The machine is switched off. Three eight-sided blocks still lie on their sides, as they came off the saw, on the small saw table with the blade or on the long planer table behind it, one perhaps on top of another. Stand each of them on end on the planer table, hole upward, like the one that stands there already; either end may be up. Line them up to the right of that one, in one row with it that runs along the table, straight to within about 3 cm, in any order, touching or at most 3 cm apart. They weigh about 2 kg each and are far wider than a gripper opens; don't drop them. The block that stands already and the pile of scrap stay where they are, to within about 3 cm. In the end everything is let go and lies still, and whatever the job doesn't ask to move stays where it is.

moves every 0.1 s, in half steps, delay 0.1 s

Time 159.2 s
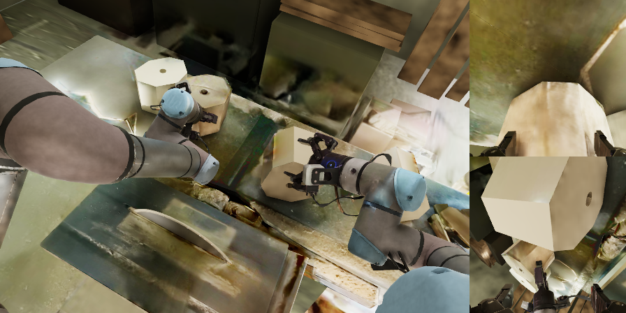C552 R550664383444553564463554424088 L485704451514577563402500522088

R509502495499502503500
R509502495 L501502502
R509502495497502503500
R507502496
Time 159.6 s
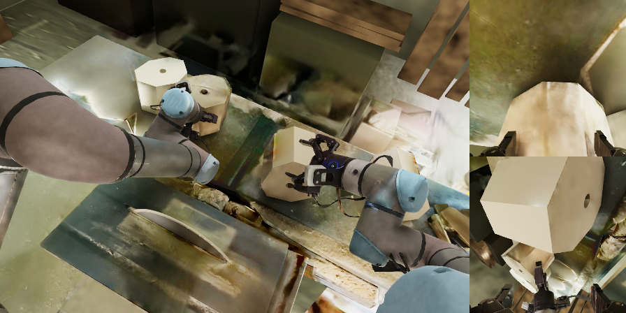C552 R551665382444553564462553424088 L485704451514577563402500522088

R507502496 L501502502
R508502497497502503500
R509502497 L501500502
R508502497
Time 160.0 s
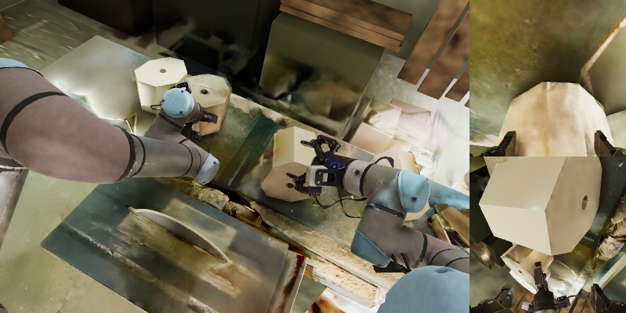C552 R552665382444553564461551423088 L485704452514577563402500522088

R505500496
R503500497
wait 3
R506490498497502505500 L501500489
R511480496492504509500 L501500477
R513476496491506511500 L502500468
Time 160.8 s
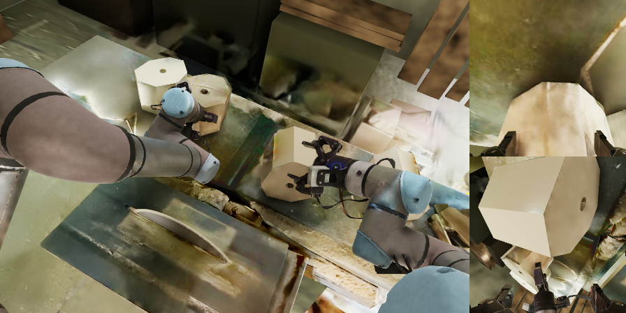C552 R553665381444553564460550423088 L485704452514577562402500522088

R516478497489506512500 L508494460500506500500
R516482499491506511500 L511492456502510499500
R516488499493506511500 L515490455504516501500
R518492498492506509500 L516490453504518501500
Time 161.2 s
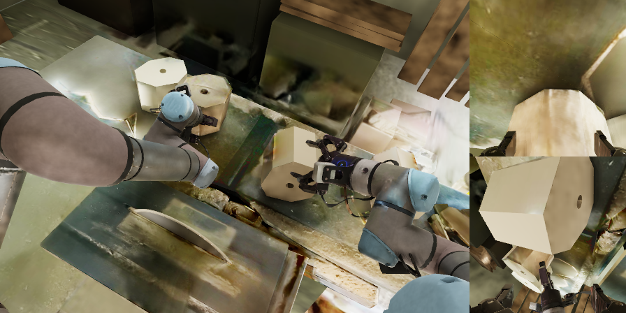C552 R555663381443553563456544422088 L486704447515577562403500524088

R518494498492504509500 L518488452506520500500
R518494496492504509500 L518488452506520498500
R518498496494504508500 L520488453504518499500
R518500496494504508500 L523486454504516499500
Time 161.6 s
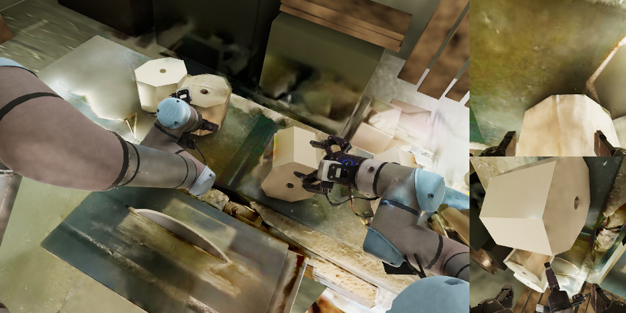C552 R557662380442552562453540422088 L488703441520575562405499532088

R518504498496504506500 L525486456504514499500
R518508498494504506500 L526486458504514499500
R520510496494502506500 L528486457504514499500
R520512496494502506500 L528486457504514499500
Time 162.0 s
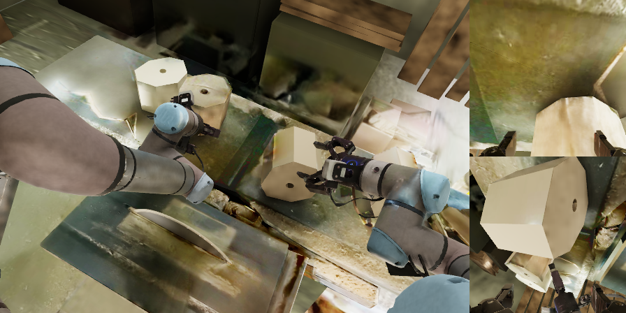C552 R559662380441552562450537422088 L491702436524574562407499537088

R520512496494502506500 L528486457502512499500
R516510497496502506500 L525486462502510499500
R516512497496502506500 L526486464502510499500
R516514497496502506500 L526486464502510499500
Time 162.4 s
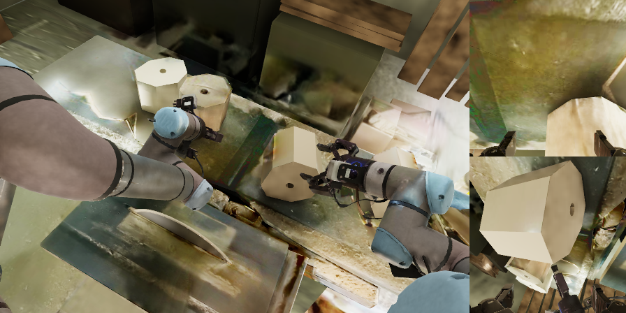C552 R561663379441552561449534421088 L494701432527574562409499542088

R518518496496504506500 L528486463502510499500
R520518497496504506500 L529486461502510499500
R520520497496504506500 L531486460504510499500
R520520497496502506500 L530486458504510499500
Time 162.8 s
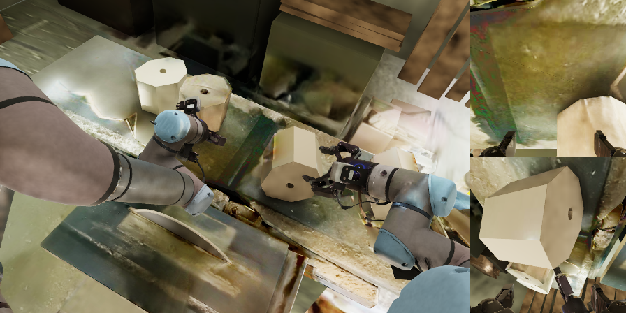C552 R563665379440552561447532422088 L497699428530573561411499545088

R520520496496502506500 L532486458504510499500
R516518497496502506500 L526488464502510499500
R516518497496502506500 L527486466502508499500
R516518497496502506500 L528486465502508499500
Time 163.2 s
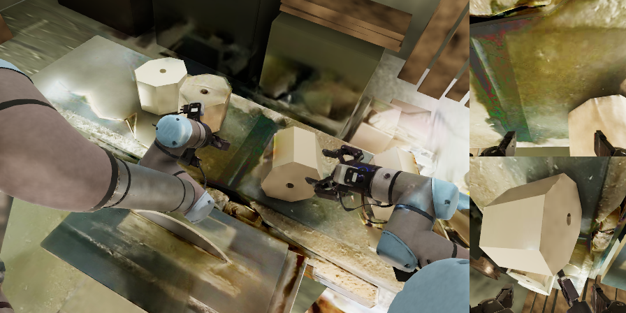C552 R566667379440551561445529422088 L500698423533573561413498549088

R516520497495502504500 L530486465502508499500
R516520497495502504500 L532486462502510499500
R516522499495502504500 L532486462503510501500
R518522498496502506500 L532486462504510501500
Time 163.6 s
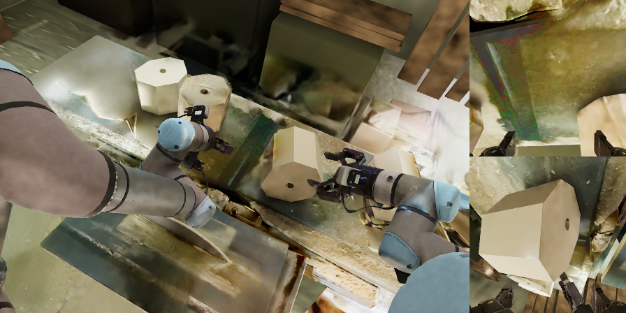C552 R568669378439551561444527422088 L504697419535572560414498552088

R518522498496502506500 L534486461504510499500
R516518497496502506500 L529488467502508499500
R514520497496502506500 L529488467502508499500
R514520497495502504500 L529488467502508499500
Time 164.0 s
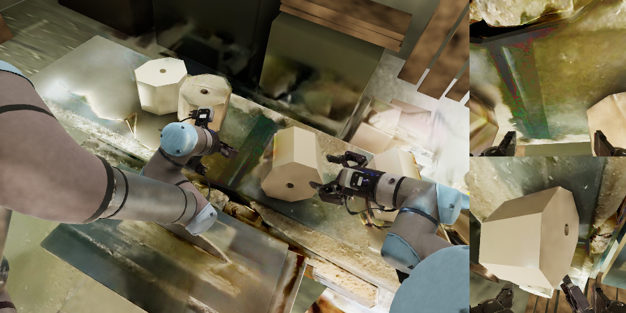C552 R570672378439551560443524422088 L508695415537571559416498555088

R515522499495502504500 L530488465502508499500
R515522499495502504500 L532486462502508499500
R516522499496502506500 L532486462502508499500
R516522499497502505500 L534486461502508499500
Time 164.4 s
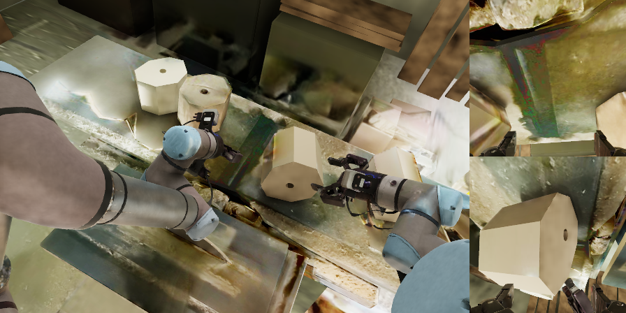C552 R571674378438551560442522422088 L511694411539571559418497558088

R516522499497502505500 L534486461504510499500
R514520497 L529488467504508499500
R512520498497502503500 L530488469504508499500
R512522498495502504500 L530488469502508499500
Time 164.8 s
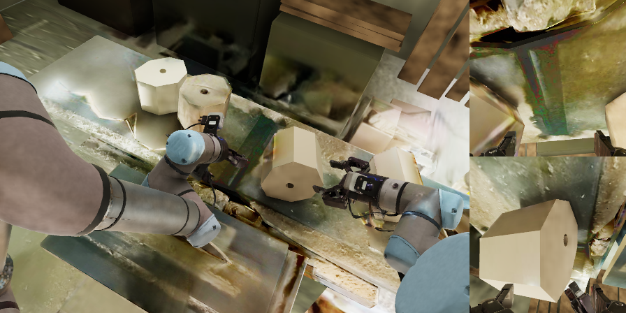C552 R573676377438550560441520422088 L515693407541570558420497560088

R513522500496502506500 L531488466503508501500
R513524500496502506500 L533488466503510501500
R513524500496502506500 L534488463503510501500
R515524499496502506500 L534490463502510499500
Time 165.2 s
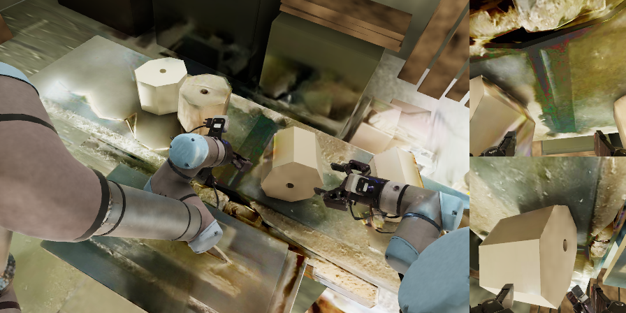C552 R575679377437550560440517422088 L519692403543570557423496563088

R515524499496504506500 L534488463502510499500
R513522500495502504500 L530490469502508499500
R511522501495502504500 L530490469502508499500
R511522501495502504500 L532490468502508499500
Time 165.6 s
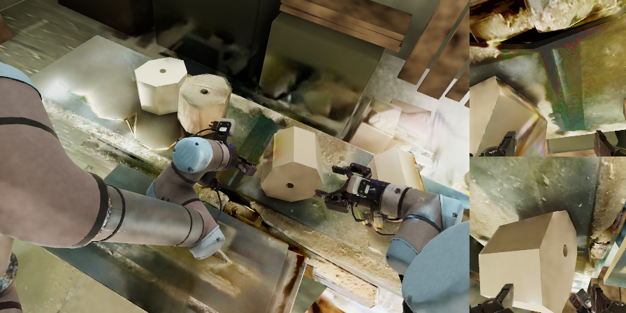C552 R576681377437550559438515423088 L523691399545569556425496566088

R511524503496502506500 L534490468502510499500
R511524503496504506500 L535490467504510499500
R512524504496504506500 L537490466504510499500
R512524504496504506500 L537490465504510499500
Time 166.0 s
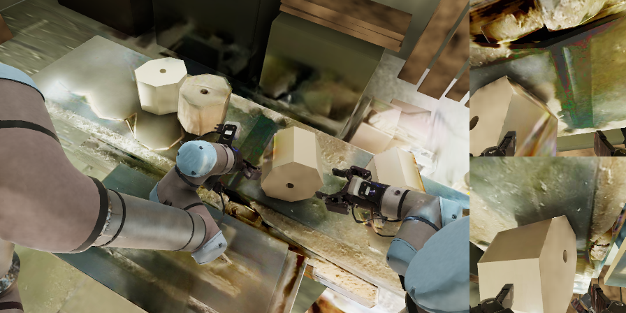C552 R577684377437550559437512423088 L527690396548569555428495569088

R511524503496502506500 L537490465502510499500
R509522503496502506500 L532490470502508499500
R508520504496502506500 L532490470502510499500
R506520504496502506500 L535492472502510499500
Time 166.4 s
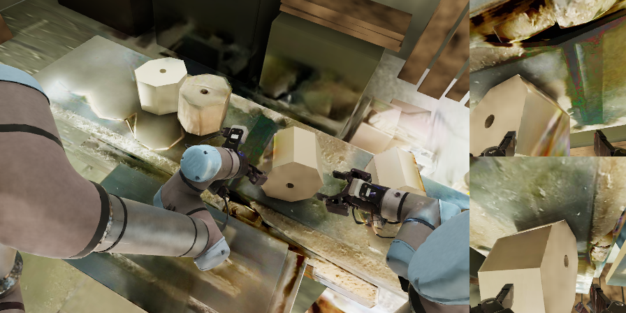C552 R579687377436550559436509423088 L531689392550568554430495571088

R504522507496502506500 L539492470504512499500
R504522507496504506500 L540492470504512499500
R504522507496504506500 L540492470504512499500
R504520507496504506500 L539496472504512499500
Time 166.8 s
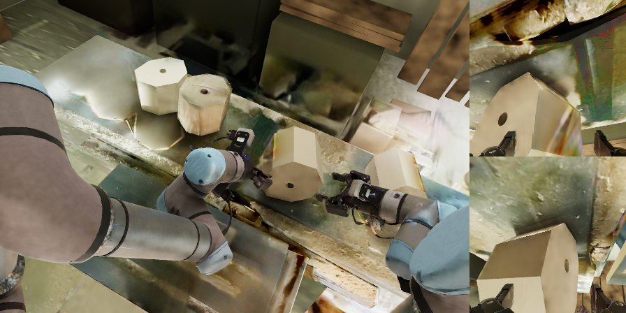C552 R579689378436549559435506424088 L535688389552567552433494574088

R504518507496502506500 L535496473502512499500
R504518505495502504500 L534496476502512499500
R504516505 L529498480502510499500
R502514506497502503500 L528500482502510499500
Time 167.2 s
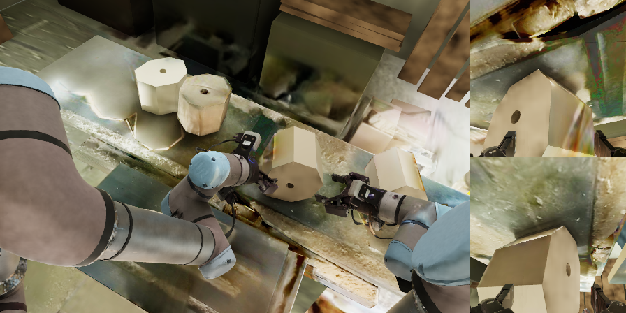C552 R579691378435549558434503425088 L540688386555567550437493577088

R500514506497502503500 L525502487503510501500
R498514507497502503500 L524504490503510501500
R498512507 L523504492502510499500
R496512508497502503500 L521504493502510499500
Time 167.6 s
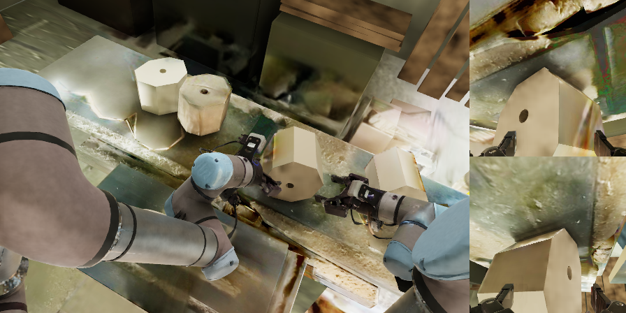C552 R580693379435549558433501425088 L542688384557566549440492580088

R496510508 L521504493502510499500
R496510506497502503500 L519504494502508499500
R497508505 L517504494502508499500
R497508505497500503500 L515504495502506499500
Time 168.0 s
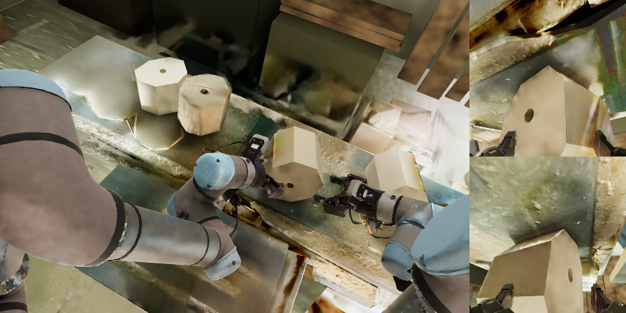C552 R579694380435549558433499426088 L545688384559566547443492582088

R497506505 L513504496502506499500
R497506505 L511504496
R497506505499500503500 L511502496502506499500
R497506503 L511502496
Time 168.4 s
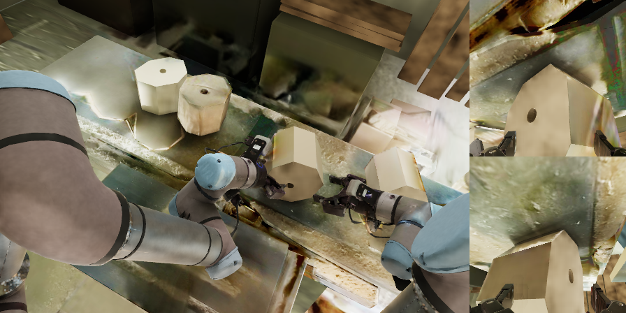C552 R579695380435549558433498426088 L546689384560565547445491583088

R497506503 L509502497
R499506504499502503500 L509502497502504499500
R499506504 L509502497
R499506503 L509502497502504499500
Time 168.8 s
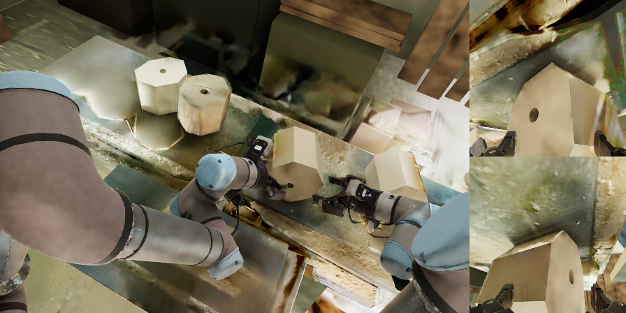C552 R579695380434548558433497426088 L547689383560565546446491584088

R497506503 L509502497
R497504503 L509502497500506500500
R497506503499500503500 L509502497
R497506503 L509502497
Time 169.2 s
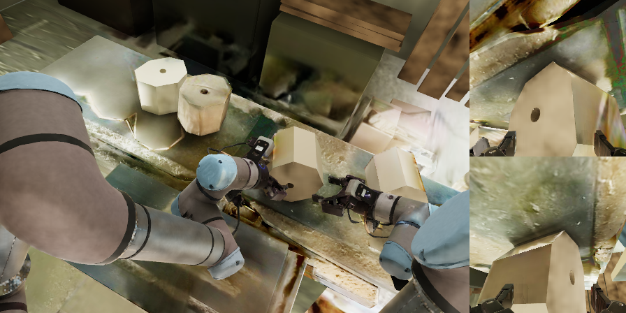C552 R579696380434548558432496427088 L548689383561565545448490585088

R499504503 L508502497
R499504503 L505502496
L503502497
hold
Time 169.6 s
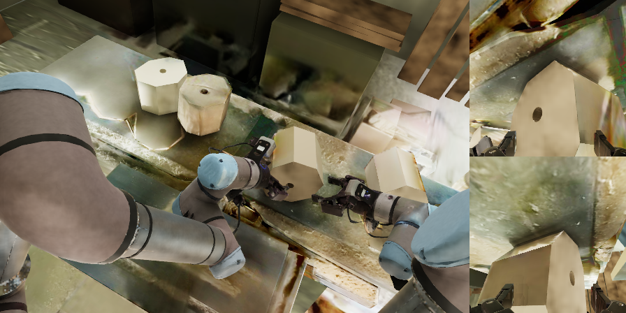C552 R579696381434548558432495427088 L549690383562565544449490585088

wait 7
R500506506 L497508509
R498514513 L496516518502502499500
R499524522 L496524527
R498530526 L496526533
R498532526 L495528535
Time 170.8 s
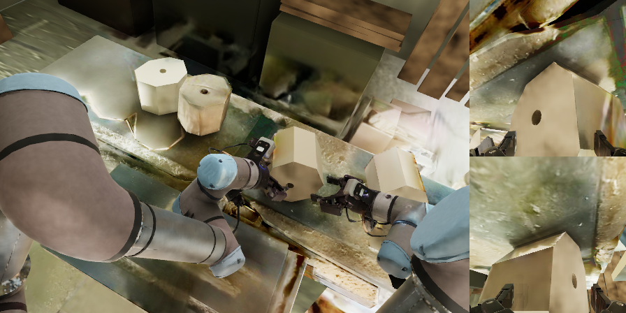C552 R578698383434548558432495427088 L549692385562565544449490586088

R499526522 L497522528
R496524520 L497522528
R496524520 L498522526
R496524520 L498522526
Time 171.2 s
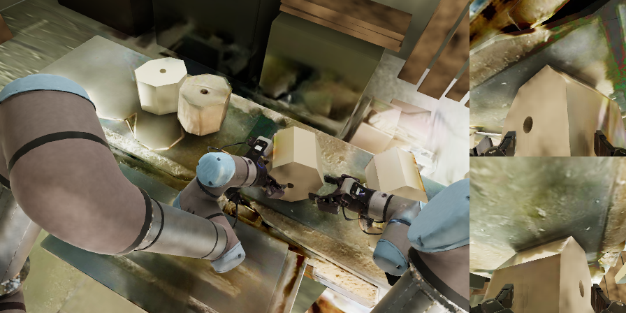C552 R578701385434548558432495427088 L548695388562565544450490586088

R496524520 L498522526
R497522518 L500520525
R497520516500502500500 L499518523
R496518514 L501516521
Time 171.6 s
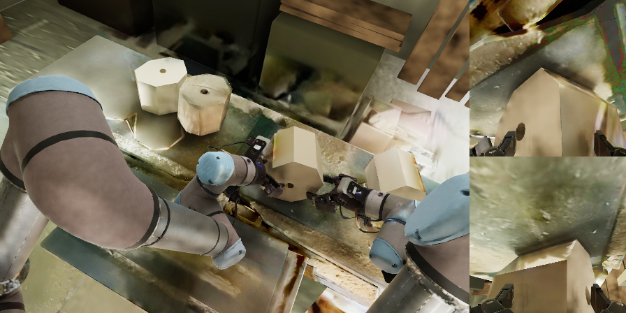C552 R578704388434548558432495427088 L548698391562565544450490586088

R494516515 L502514518
R494514513 L503512516
R494514513 L505512515
R493512511 L504510513
